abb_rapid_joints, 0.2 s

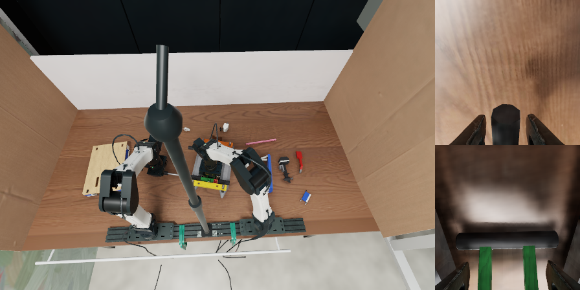R joints 39 112 75 -55 -4 52, 255 -25 39, -9 3 -100, -22 -97 -1, 59. L joints -6 93 58 -53 0 -84, 273 220 67, 3 0 -100, 98 -21 3, 33. Camera -149 -35 1010, 51 -3 -86, -5 -100 0
T_ROB_R: MoveAbsJ [39.4,112.5,75.0,-55.2,-4.3,52.1], vmax, fine, tool0;
T_ROB_R: g_MoveTo 58.8;
T_ROB_L: MoveAbsJ [-6.1,92.7,57.8,-53.4,0.3,-84.1], vmax, fine, tool0;
T_ROB_L: g_MoveTo 32.9;

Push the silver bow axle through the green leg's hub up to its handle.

T_ROB_R: MoveAbsJ [38.7,110.5,78.6,-60.5,-3.6,50.9], vmax, fine, tool0;
T_ROB_R: g_MoveTo 58.9;
T_ROB_L: MoveAbsJ [-2.0,93.7,58.6,-53.8,1.0,-80.0], vmax, fine, tool0;
T_ROB_L: g_MoveTo 33.5;
